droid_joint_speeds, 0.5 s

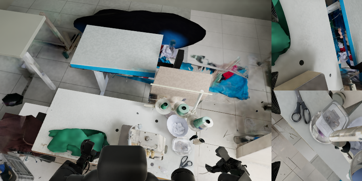R joints 28 -18 -46 -100 30 11 83, 189 -528 156, 31 25 -92, 62 -78 -1, 95. L joints 48 27 -3 -135 10 33 4, 274 216 161, 70 -17 -69, -33 -94 -10, 95. Camera 31 -49 1401, 46 2 -89, 4 -100 0

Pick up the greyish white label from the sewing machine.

[0.21, 0.03, 0.06, -0.24, -0.05, 0.01, -0.05, 0.12, -0.08, 0.13, 0.01, -0.20, 0.00, 0.38, -0.03, 0.00]
